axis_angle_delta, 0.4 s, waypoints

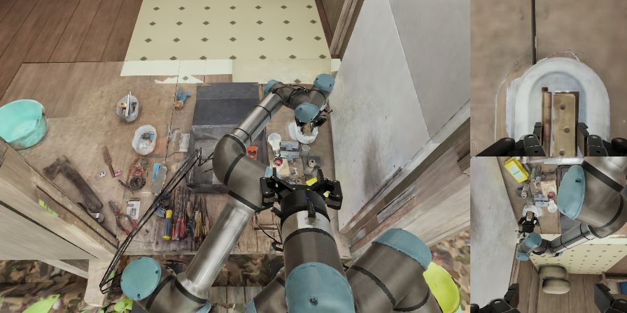R 146 -164 566, 86 -10 -50, 9 100 -5, 87. L 675 -367 36, 6 0 -100, -3 -100 -1, 43. Camera -145 -39 1086, 54 1 -84, 0 -100 -1

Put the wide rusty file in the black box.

left position: -0.8 1.7 8.0; rotation: -0.62 0.55 0.56 1.0; gripper: 5.8
